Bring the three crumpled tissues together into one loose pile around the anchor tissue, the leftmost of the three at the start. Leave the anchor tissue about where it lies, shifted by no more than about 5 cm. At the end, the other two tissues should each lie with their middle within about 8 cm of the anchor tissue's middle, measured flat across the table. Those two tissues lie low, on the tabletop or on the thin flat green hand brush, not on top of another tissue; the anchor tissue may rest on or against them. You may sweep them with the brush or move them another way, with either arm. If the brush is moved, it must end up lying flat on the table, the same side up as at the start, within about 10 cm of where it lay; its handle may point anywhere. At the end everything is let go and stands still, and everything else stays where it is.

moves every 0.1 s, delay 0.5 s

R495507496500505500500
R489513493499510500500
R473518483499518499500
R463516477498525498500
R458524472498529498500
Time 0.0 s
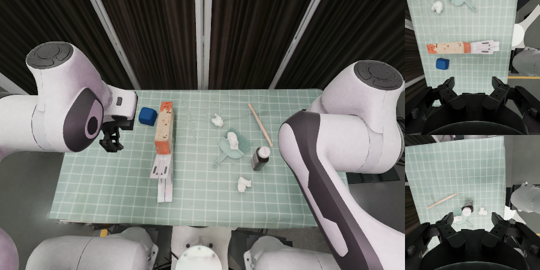C568 R571653303502600499492499400085e561567185 L443652312500600501497501400085e438567193

R460533474498532498500
R471549482498532497500
R480556489498531497500
R489561495498532497500
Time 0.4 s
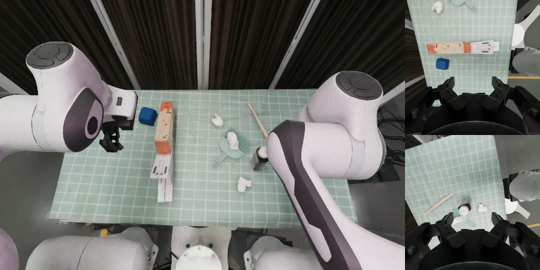C568 R562659297502600496466497406085e558568183 L443652312500600501497501400085e438567193

R493561498498532496500
R495555500498528496500
R496550501499525497500
R498536502499519497500
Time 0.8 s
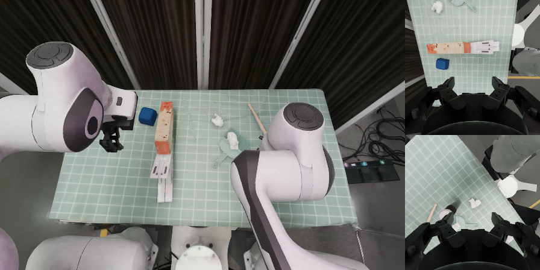C568 R548680287503599490422496438085e553568186 L443652312500600501497501400085e438567193

R498527501499513498500
R499511502500506498500
R500503502
hold
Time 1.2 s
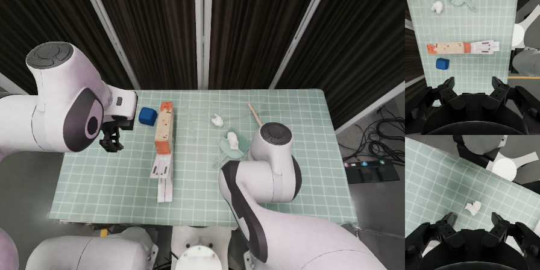C568 R547703286503599486403500474085e550562205 L443652312500600501497501400085e438567193

hold
hold
hold
hold
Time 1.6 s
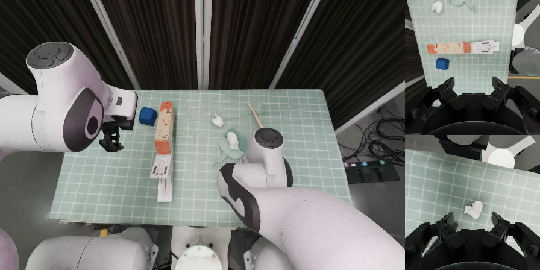C568 R547708287504599485402501482085e550560216 L443652312500600501497501400085e438567193

R500508500
R499517499501500501500
R499528499
R500531500502500501500
R499527501
R499522501502500500500
R500514501501500500460
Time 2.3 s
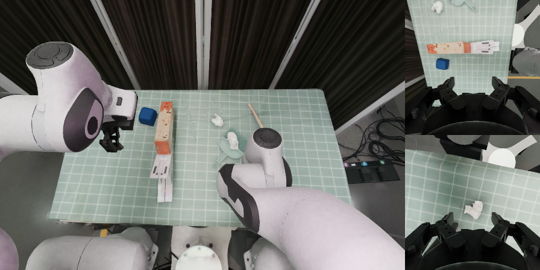C568 R546710286504599486402501482085e551560221 L443652312500600501497501400085e438567193

R500510501501500500460
R500504501500500500460
R500501501500500500460
R500500500500500501460
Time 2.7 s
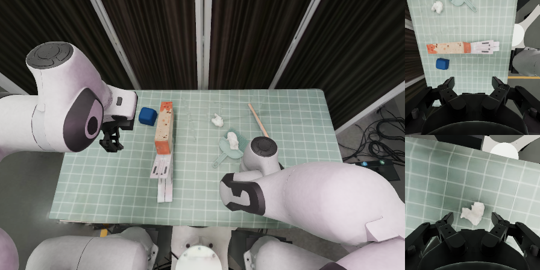C568 R546722286503599488402501482083e557561237 L443652312500600501497501400085e438567193

R500500500500500501460
R500500499500500500460
R500500499500500500460
R500500499500500500460
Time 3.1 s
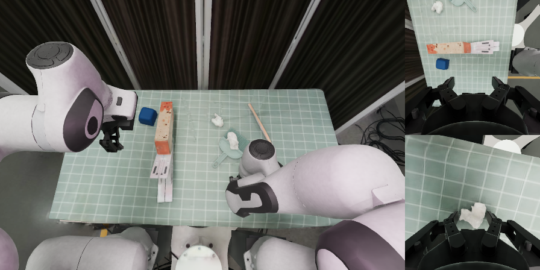C568 R546723286503599488402501482051e560562243 L443652312500600501497501400085e438567193

R500494499500500500460
R500489499
R500479499
R499474499499500499490
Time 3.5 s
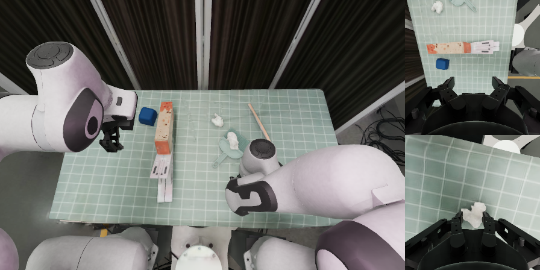C568 R546723286503599488402501482040e559562241 L443652312500600501497501400085e438567193

R500475499
R500480499498500500490
R500492499
R500498500
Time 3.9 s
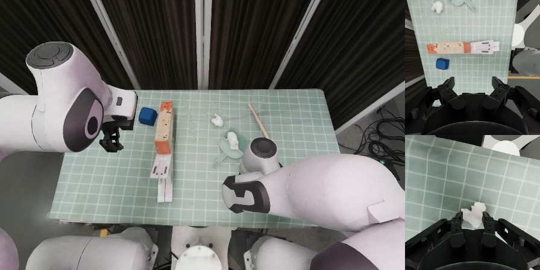C568 R546719286503599488402501483040e555561234 L443652312500600501497501400085e438567193

hold
hold
hold
R490502501501499501490
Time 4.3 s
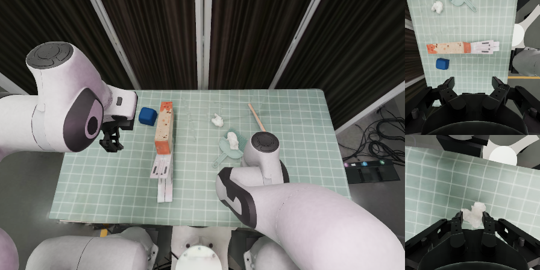C568 R546711286504599486402502483040e550560220 L443652312500600501497501400085e438567193

R481502502
R467501513502497501490
R462498525503497501490
R463497541503497502490
R471496548502496502490
R478496555503496501490
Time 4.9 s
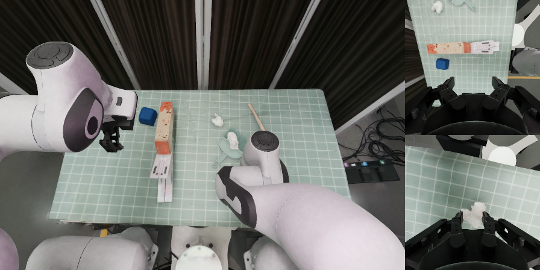C568 R541711287504599487402501481040e550560223 L443652312500600501497501400085e438567193

R480497556503496501490
R484500556503496500490
R488502557502497501490
R492507552502497500490
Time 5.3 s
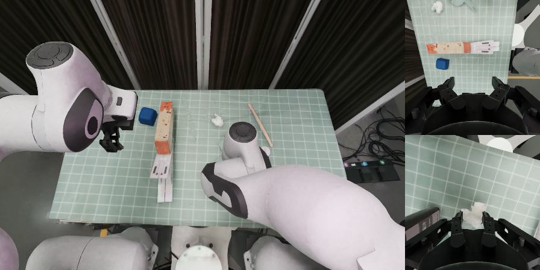C568 R528710301502600492403500476040e554561234 L443652312500600501497501400085e438567193

R492510546503497500490
R494516536503497500490
R496520530502498500490
R499522520e491516522
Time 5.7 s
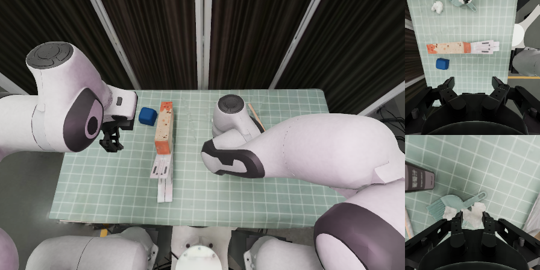C568 R521709325500600496405499470040e562566253 L443652312500600501497501400085e438567193

R499521513e487513516
R498514505
R499510502
R502505503500500500523
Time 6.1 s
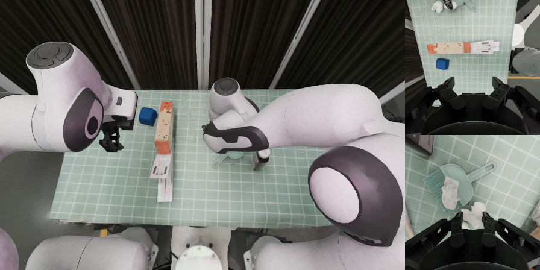C568 R519715341499600500406499466040e565574268 L443652312500600501497501400085e438567193

R500502502500500500523
R499500501500500500523e492498498
R499500500500500500517e491498497
R498499500501500500508
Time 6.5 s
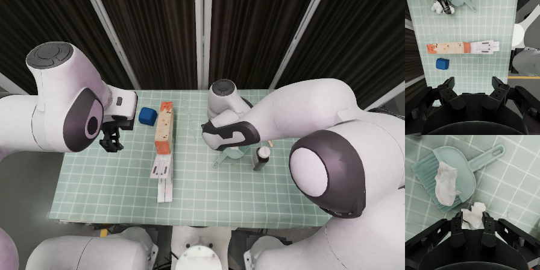C568 R519723344500600500406500466040e562579274 L443652312500600501497501400085e438567193

R500498500
R502499500
hold
hold
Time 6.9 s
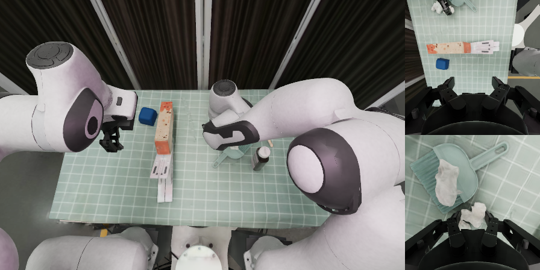C568 R518723344500600500406499466063e561579274 L443652312500600501497501400085e438567193

hold
R501490499
R503480499
R514465492
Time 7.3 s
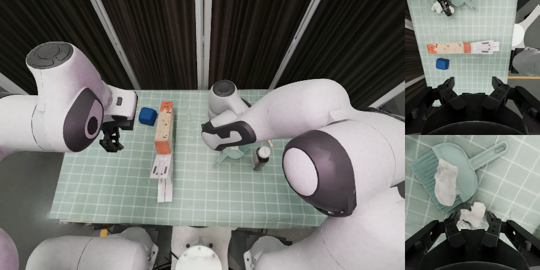C568 R518723344500600500406500466063e560578273 L443652312500600501497501400085e438567193

R523458486
R533465479
R535476477499499501500
R527492481
R519498488
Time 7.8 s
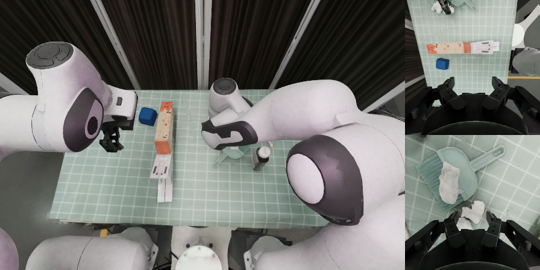C568 R520715344500600501406500466063e561574267 L443652312500600501497501400085e438567193

R506501495
R501501498
hold
hold
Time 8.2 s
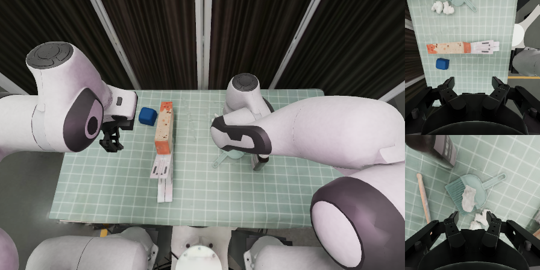C568 R535704335500600500406500466063e562566253 L443652312500600501497501400085e438567193

hold
hold
R498508503
R497516506
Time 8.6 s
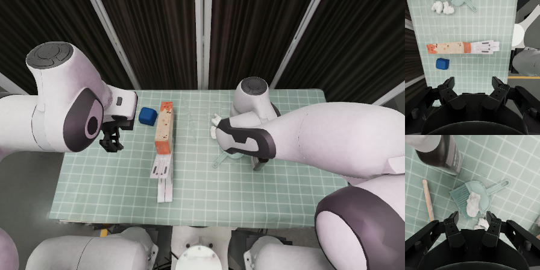C568 R536705334499600500406499465063e563566253 L443652312500600501497501400085e438567193

R497527508
R499531507
R500527504
R499521502500500499500
R500513502500500499460
R500509502500500499460
R501504502500500499460
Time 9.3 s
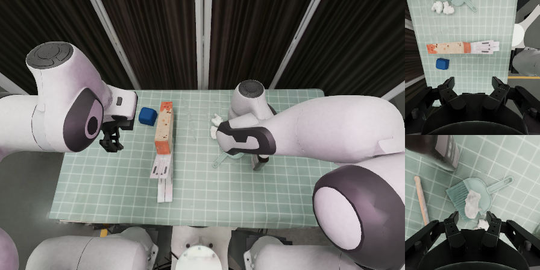C568 R535714336499600500406499465063e565569259 L443652312500600501497501400085e438567193

R500501501500500499460
R499500501500500500460
R501500500500500500465
R501500500500500500465
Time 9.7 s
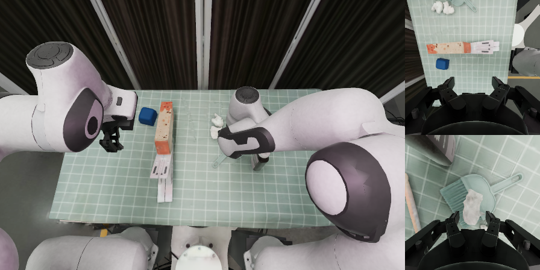C568 R535721336499600499406499465051e565573266 L443652312500600501497501400085e438567193

R500500500500500500465
hold
R500494500
R500487500
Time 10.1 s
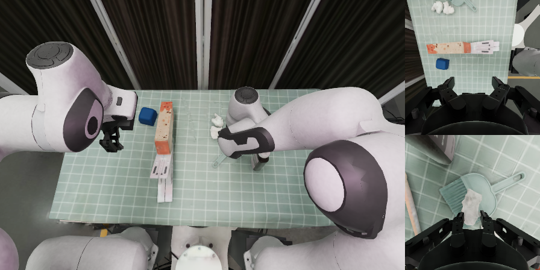C568 R535721336500600500406500465035e565573266 L443652312500600501497501400085e438567193

R500477503500503499490
R500471506500506499490
R499476509500508500490
R499483511499508500490
R500494506499504500490
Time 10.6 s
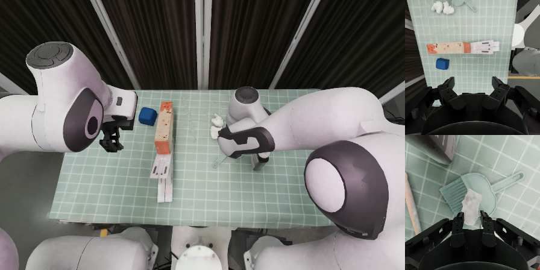C568 R535719337499600500406499466035e565572264 L443652312500600501497501400085e438567193

R499498502
hold
hold
hold
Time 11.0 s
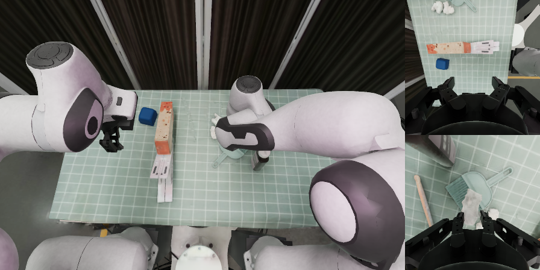C568 R534709340500600500403500476035e564569259 L443652312500600501497501400085e438567193

hold
R499499509500502500490
R498498518500504500490
R497501533500506500490
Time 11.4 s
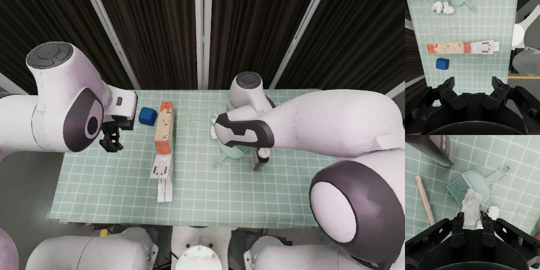C568 R534708341500600500403500476035e564569260 L443652312500600501497501400085e438567193

R496505541499507500490
R496512543499507499490
R496517541499507499490
R496521532500506499490e487523527
R497523524500504499490e484521522
R498521514
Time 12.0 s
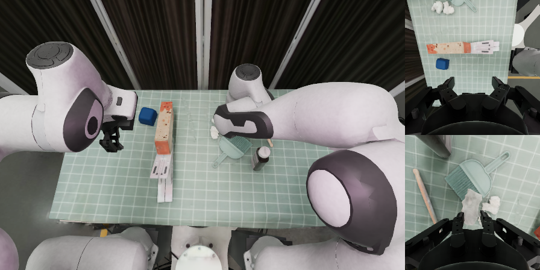C568 R533708352499600500401499485035e564573266 L443652312500600501497501400085e438567193

R499519509
R503514505
R501510503e490505504
R499504501500500500517e487501500
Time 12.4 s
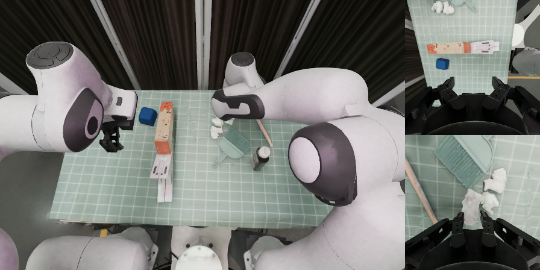C568 R532717366500600500400500493035e563582278 L443652312500600501497501400085e438567193

R499501501500500500517
R499500500500500500517
R502500501500500499510
hold
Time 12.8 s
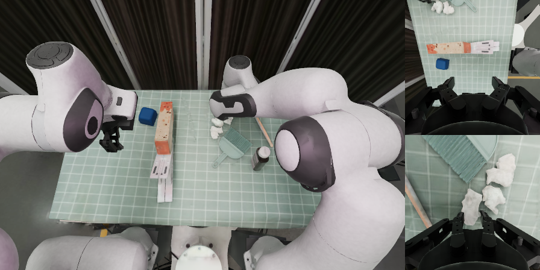C568 R531723368500600500400500494035e560587282 L443652312500600501497501400085e438567193

hold
hold
hold
hold
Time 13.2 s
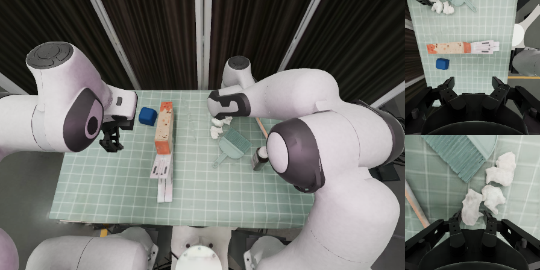C568 R531724368500600500400500494051e558587282 L443652312500600501497501400085e438567193

hold
R500492500
R500483500
R500464499
R499452497
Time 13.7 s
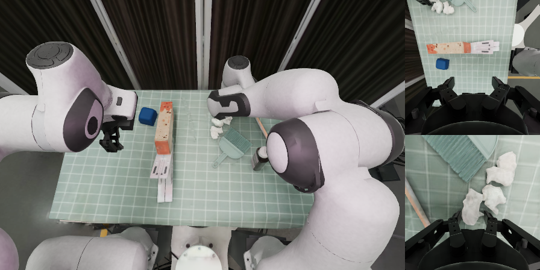C568 R531723368500600500400500494051e557587282 L443652312500600501497501400085e438567193

R500450496500500501534e497476473
R500456497500500501534e496480476
R499471497500500500531
R499480498500500500522
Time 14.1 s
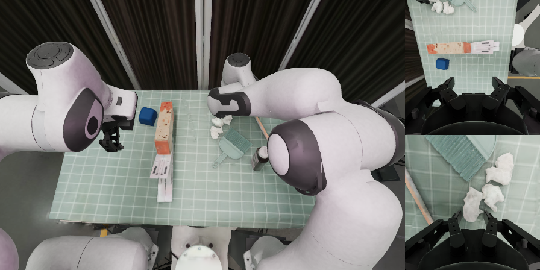C568 R531717369501600500400501494051e557584278 L443652312500600501497501400085e438567193

R501491499500500500514
R501497499499500501506
hold
hold
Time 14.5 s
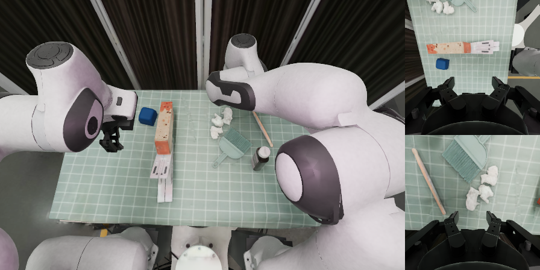C568 R531698369501600500400501494071e557576270 L443652312500600501497501400085e438567193

hold
hold
hold
hold
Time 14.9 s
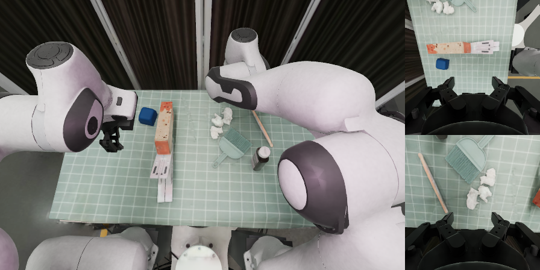C568 R531696368500600500400500494085e557575268 L443652312500600501497501400085e438567193

hold
hold
hold
hold
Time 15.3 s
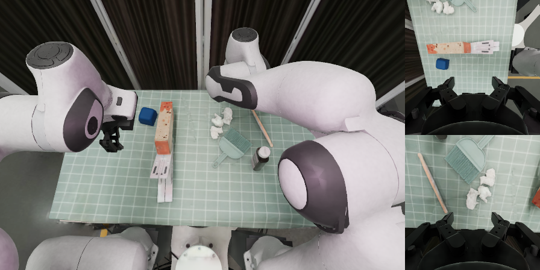C568 R531696368500600500400500494085e557575268 L443652312500600501497501400085e438567193

hold
hold
hold
hold
